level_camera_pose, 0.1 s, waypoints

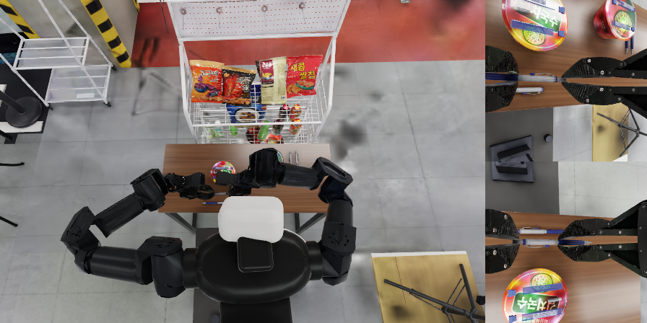R -60 1232 314, -39 92 0, 1 0 100, 5. L -145 1253 315, 60 80 1, 2 0 -100, 8. Camera 1354, -1 94 35, 100 1 0
R485808328461592500501500600005 L464813329560580501502500400008

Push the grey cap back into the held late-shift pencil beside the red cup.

R484807329461592500500500600000 L464813329559580502502501400000
